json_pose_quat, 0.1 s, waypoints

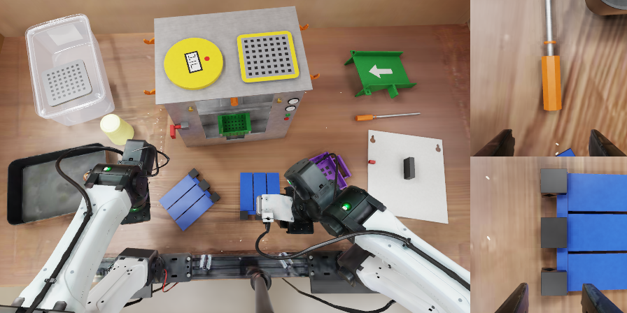R 128 -74 94, 1 42 -91, 100 -2 0, 30. L 154 290 85, -6 32 -95, 99 16 0, 44. Camera 64 30 783, 30 0 -96, -2 -100 -1
{"right": {"position": [0.128, -0.074, 0.094], "rotation": [0.149, -0.699, -0.683, -0.153], "gripper": 0.030}, "left": {"position": [0.154, 0.290, 0.085], "rotation": [0.125, -0.640, -0.751, -0.104], "gripper": 0.044}}

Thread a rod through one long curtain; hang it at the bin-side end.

{"right": {"position": [0.128, -0.073, 0.094], "rotation": [0.149, -0.696, -0.686, -0.153]}, "left": {"position": [0.153, 0.285, 0.085], "rotation": [0.122, -0.627, -0.763, -0.099]}}
